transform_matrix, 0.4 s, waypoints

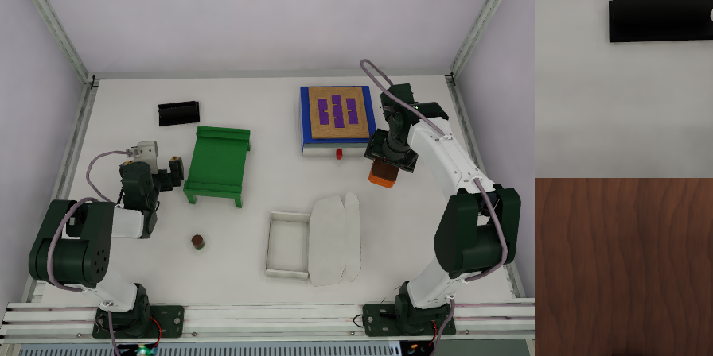R 347 -281 134, 25 -9 -96, -38 -93 -1, 60. L 388 303 68, 91 6 -41, 8 -100 2, 93. Camera -168 6 954, 50 0 -87, -1 -100 -1
right matrix: 0.892 -0.376 0.251 0.347 -0.366 -0.926 -0.088 -0.281 0.266 -0.013 -0.964 0.134; gripper: 0.060
left matrix: 0.410 0.077 0.909 0.388 0.048 -0.997 0.063 0.303 0.911 0.017 -0.412 0.068; gripper: 0.093

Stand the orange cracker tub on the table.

right matrix: 0.538 -0.820 0.197 0.257 -0.774 -0.573 -0.271 -0.348 0.335 -0.007 -0.942 0.090; gripper: 0.055
left matrix: 0.409 0.077 0.909 0.388 0.048 -0.997 0.063 0.303 0.911 0.018 -0.411 0.069
